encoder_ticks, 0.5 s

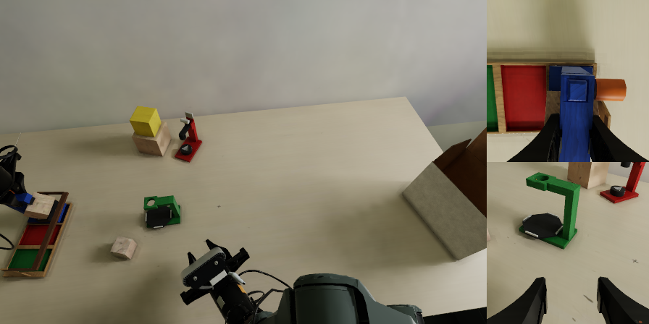R joints 83 123 -38 58 -60 -12, 209 45 75, 80 45 -39, 51 -86 6, 43. L joints 24 115 -82 5 56 -63, 367 484 115, 7 12 -99, 99 -11 6, 21. Camera 4 -34 723, 57 -5 -82, -9 -100 0
2991,3452,1620,2703,1368,1911,43,2325,3356,1117,2109,2690,1330,21

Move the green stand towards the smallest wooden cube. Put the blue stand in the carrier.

3041,3330,1918,2459,1393,2117,44,2261,3376,1124,2206,2692,1215,8
